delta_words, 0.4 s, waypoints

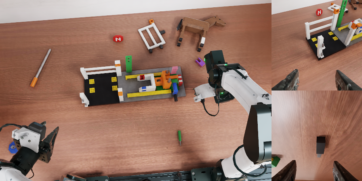R 360 840 284, 46 89 6, -16 2 99, 43. L -255 691 120, 33 44 83, 93 0 -37, 40. Camera 910, 1 94 33, 100 -1 0

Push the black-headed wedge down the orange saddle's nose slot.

R right 2 up 4 away 8 tipaway 1 tipright 2 close 1 L down 2 near 1 tipnear 1 close 1
